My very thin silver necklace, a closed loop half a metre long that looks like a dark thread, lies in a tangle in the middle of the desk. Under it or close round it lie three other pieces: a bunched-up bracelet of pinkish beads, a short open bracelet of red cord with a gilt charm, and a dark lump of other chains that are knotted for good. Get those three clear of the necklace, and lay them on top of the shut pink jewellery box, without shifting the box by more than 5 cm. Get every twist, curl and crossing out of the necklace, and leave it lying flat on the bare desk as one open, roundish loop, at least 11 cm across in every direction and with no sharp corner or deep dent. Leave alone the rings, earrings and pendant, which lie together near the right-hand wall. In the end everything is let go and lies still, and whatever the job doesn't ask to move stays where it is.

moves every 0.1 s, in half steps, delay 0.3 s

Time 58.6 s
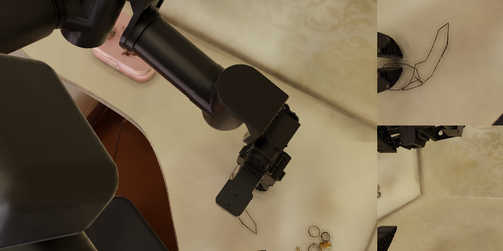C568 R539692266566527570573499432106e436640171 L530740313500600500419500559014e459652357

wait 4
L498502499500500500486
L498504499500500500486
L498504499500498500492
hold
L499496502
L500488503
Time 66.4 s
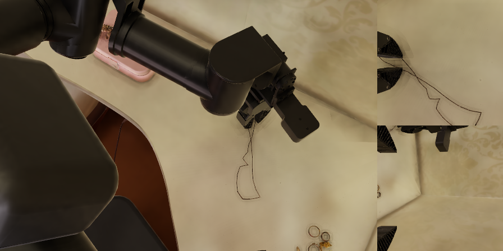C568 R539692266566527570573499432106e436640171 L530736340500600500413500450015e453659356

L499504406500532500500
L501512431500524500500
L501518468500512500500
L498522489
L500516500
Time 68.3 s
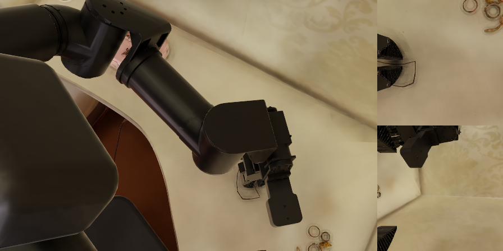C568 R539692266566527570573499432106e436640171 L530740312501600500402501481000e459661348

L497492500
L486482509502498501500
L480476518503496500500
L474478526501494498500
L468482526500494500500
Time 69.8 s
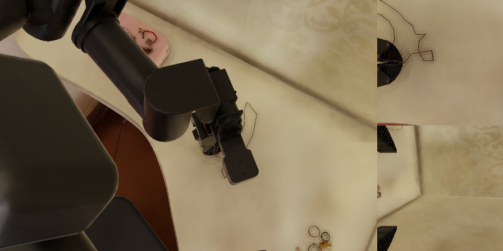C568 R539692266566527570573499432106e436640171 L506735331499600500406499465000e438659366

L453498538500490500500
L455498534500490500500
L460502531498490499500
L463508527500492500500
L468510524500494500500
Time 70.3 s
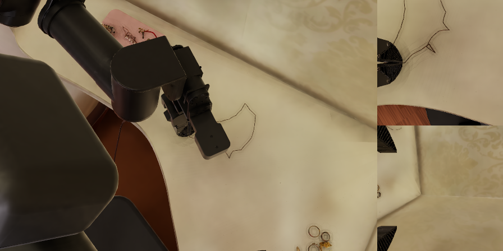C568 R539692266566527570573499432106e436640171 L493735341499600500410500456000e425658372

L475510521500494500500
L476510495
L476510468e483522485
L484506471e488518486
L493502485
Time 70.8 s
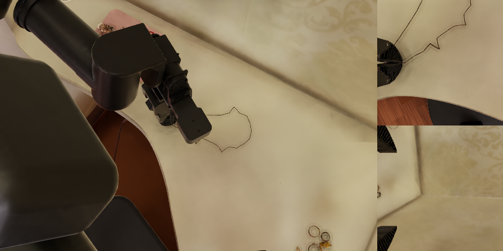C568 R539692266566527570573499432106e436640171 L485738346499600501413500450000e416658373

L504496501
L504496501
L504498501
L504498501
hold
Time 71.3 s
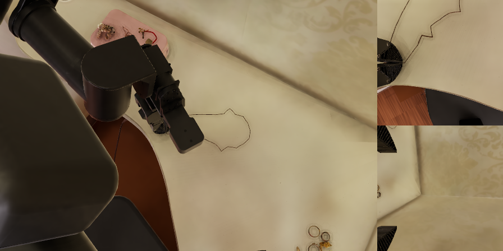C568 R539692266566527570573499432106e436640171 L483739343499600500413499451000e414659371

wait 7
L501492498500504500531
L501484498498506499531
L506484499501526498524
L510488497500542500509
L512494497500552500500
L514498501501556498500
L512500501502558501500
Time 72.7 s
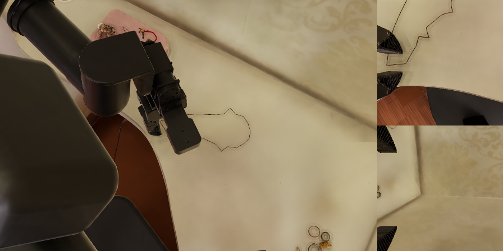C568 R539692266566527570573499432106e436640171 L484736341500600500406500467030e414656373

L512500501502558501500
L514500501501556498500e505484511
L514502501500556500500e510486507
L514500501500556500500
L519498501501558498500
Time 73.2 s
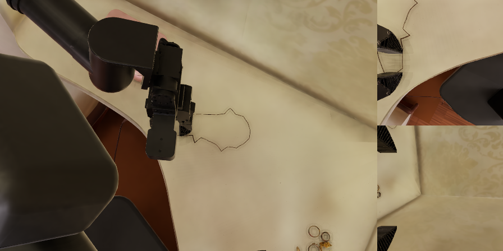C568 R539692266566527570573499432106e436640171 L488736340500600500402500521030e415650378

L516500499503558500500
L516500499502556501500
L517500497500558500500
L517500500501558498500
L516500502503558500500e544494495
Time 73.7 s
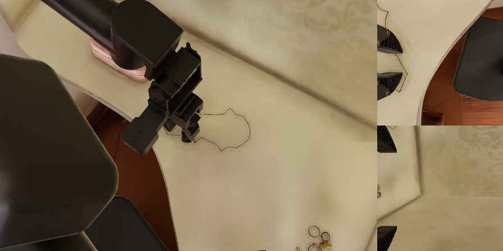C568 R539692266566527570573499432106e436640171 L491736338500600500427500568030e421646379

L517500500502558501500e549496491
L520500497500556500500
L518500499501556498500
L516500499502558501500
L517498497502558501500
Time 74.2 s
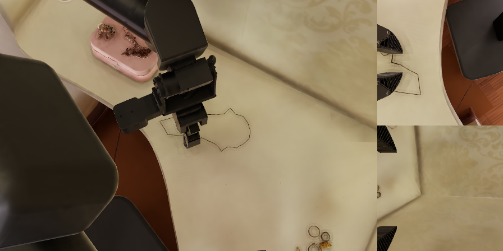C568 R539692266566527570573499432106e436640171 L496736337501600499472501596030e433643378

L516502499501548498500
L511508498500540500500
L506516499502524501500
L504520501502508501500
L497520500
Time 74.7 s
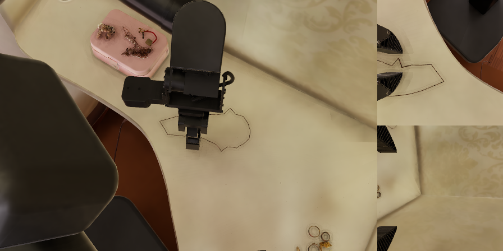C568 R539692266566527570573499432106e436640171 L499737336500600499520501598030e444640375

L494514498
L497506498
L497504498
L496502499
L496502499
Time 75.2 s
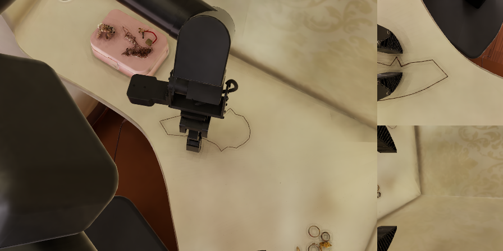C568 R539692266566527570573499432106e436640171 L500740336500600500523500597030e447641373

L497502500
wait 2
L497502500500500500469
L497504500500500500469
L497504498500500500479
L497504498500500500484
L499496492500500500484
L502488484499500502484
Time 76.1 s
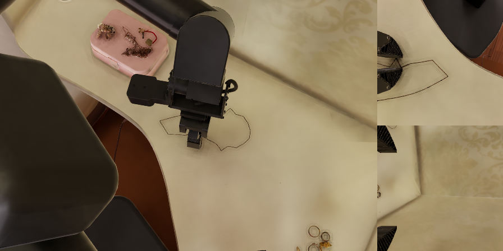C568 R539692266566527570573499432106e436640171 L500740337501600500523500597016e447641373

L505488479
L511492481
L511498478
L512498474
L511498471
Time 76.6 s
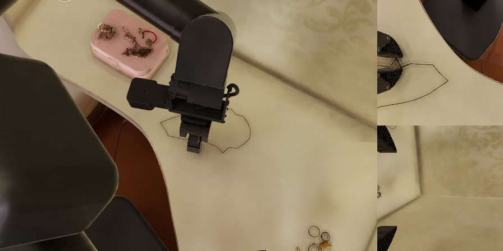C568 R539692266566527570573499432106e436640171 L500738333500600500523500597016e449641372

L510500470
L511500468
L510500465
L512500467
L512500467
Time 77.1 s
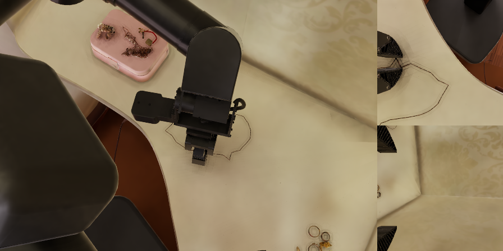C568 R539692266566527570573499432106e436640171 L503738326500600500523500597016e453642369

L511498464
L511500464
L510500465
L512500467
L511500468
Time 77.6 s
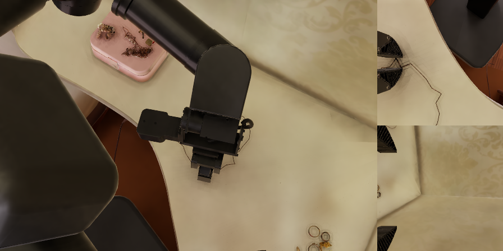C568 R539692266566527570573499432106e436640171 L506738317500600500523500597016e457644365

L511500468
L510498470
L508498471
L508500476e506514485
L509500477e505516484
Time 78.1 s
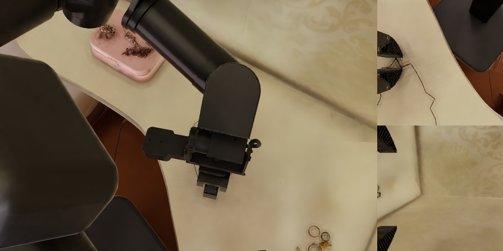C568 R539692266566527570573499432106e436640171 L508738308500600500524500597016e461645360

L508498479
L507498480
L492500511
L477500538
L464500563
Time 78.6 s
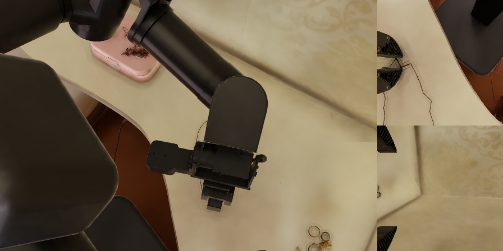C568 R539692266566527570573499432106e436640171 L510738303500600500524500597016e462647358

L459498569
L463498565
L469496556
L485496531
L497496510e486506505
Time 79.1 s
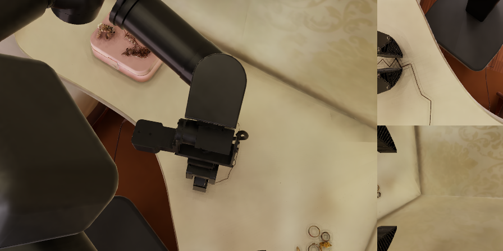C568 R539692266566527570573499432106e436640171 L501739317499600500523500597016e455647365

L504496498e496506499
hold
hold
hold
hold
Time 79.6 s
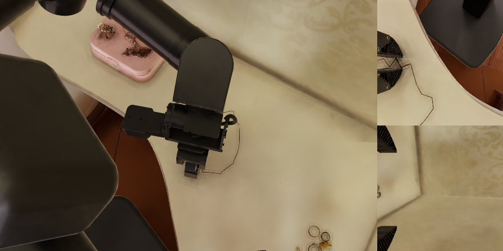C568 R539692266566527570573499432106e436640171 L499739321500600500523500597016e450647368

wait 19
L503492500500496500514
L506484499500494500508
L521484495498476499506
L535488493500458497500
L543496489500448500500
L545502486499444502500
L539508487499452502500
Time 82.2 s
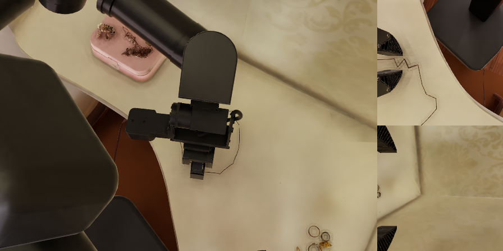C568 R539692266566527570573499432106e436640171 L504735320501600500507500600023e450647368

L531512488497462500500
L514520491498480499500
L502524494500494500500
L497520498
L497512498
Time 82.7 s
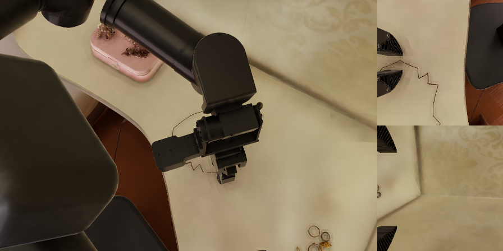C568 R539692266566527570573499432106e436640171 L513737318501600500470500595023e451651365

L497508498
L497504498
L497504498
L497502498
L497502498
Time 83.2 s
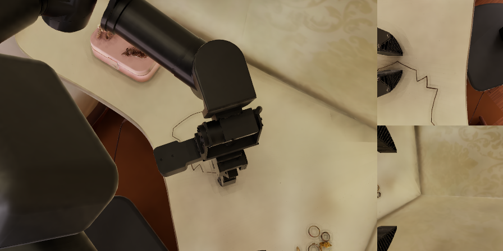C568 R539692266566527570573499432106e436640171 L513740318501600500470500595023e451652364

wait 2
L498504499499500502477
L498504499499500502477
L498504499500500500485
L498504499
L499496494500498500500
L500488493499496502500
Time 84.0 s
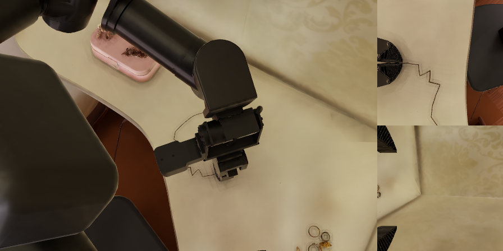C568 R539692266566527570573499432106e436640171 L513740317501600500470500595001e451652364

L505488489499496502500
L513492489501494498500
L512494487501494498500
L511496485498494499500
L513496482498494499500
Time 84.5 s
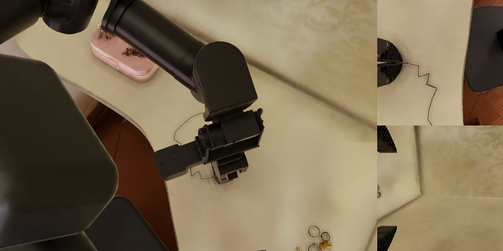C568 R539692266566527570573499432106e436640171 L513739315500600500467500594001e451653363

L513496482500492500500
L512496479500492500500
L514496481500492500500
L514496481498492499500
L515496479500492497500
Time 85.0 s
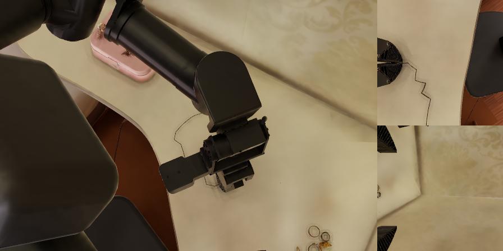C568 R539692266566527570573499432106e436640171 L515739311500600500461500592001e453655361

L512496479501492498500
L513496475500492500500
L514496478498490499500
L515496479498490499500
L514498481500492500500
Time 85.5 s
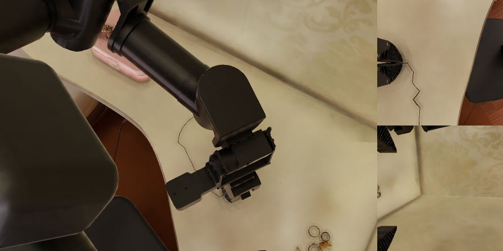C568 R539692266566527570573499432106e436640171 L517739305500600500455500589001e454657358

L514496481500492500500
L513496482500492500500
L513496482501492498500
L512498484501494498500
L510498483498494499500
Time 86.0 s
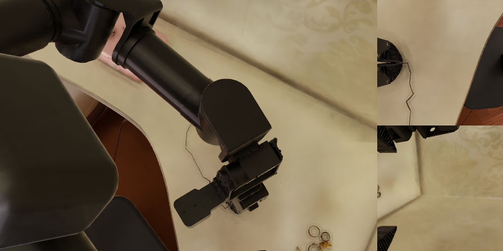C568 R539692266566527570573499432106e436640171 L520738300500600500448500585001e456659354

L512496487500494500500
L511496488500494500500
L511496488
L509498491501494498500
L497498515e495490516
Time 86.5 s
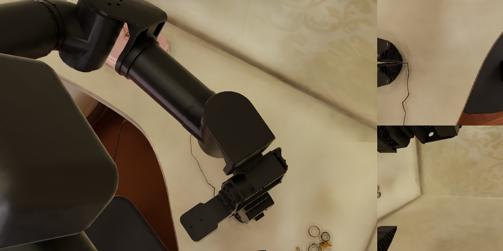C568 R539692266566527570573499432106e436640171 L521738296500600500444500583001e457660351

L481498533e483486534
L475498558
L468498561
L472496556
L478496548
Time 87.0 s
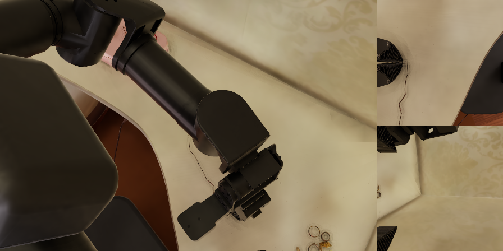C568 R539692266566527570573499432106e436640171 L518739300500600500442500581001e455659355

L491494526
L502496511
L506494502
L506494502
L506494502
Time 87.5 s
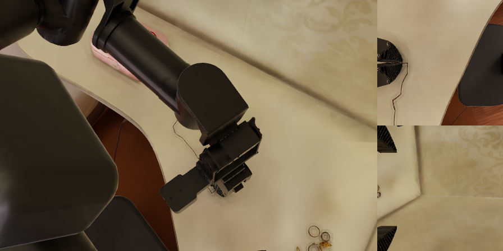C568 R539692266566527570573499432106e436640171 L512739309500600500442500581001e448658362

L506496505
L505496504
hold
hold
hold
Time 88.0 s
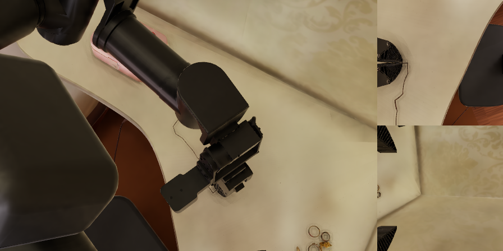C568 R539692266566527570573499432106e436640171 L513739310500600500442500581001e448658362

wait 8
L502500501500492500522
L503498502500482500522
L505498506497466500517
L509498509497454500507
L509502509500454500500
L509508504500460500500
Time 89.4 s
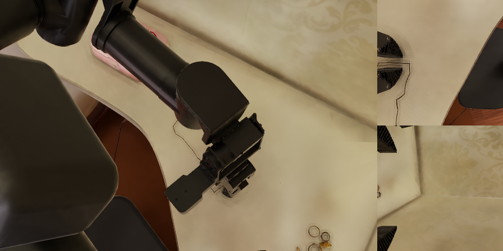C568 R539692266566527570573499432106e436640171 L514738311500600500431500572020e447659361

L506512499497478500500
L501512498497492500500
L500510500
L498508499e506492505
L500504497e506492505
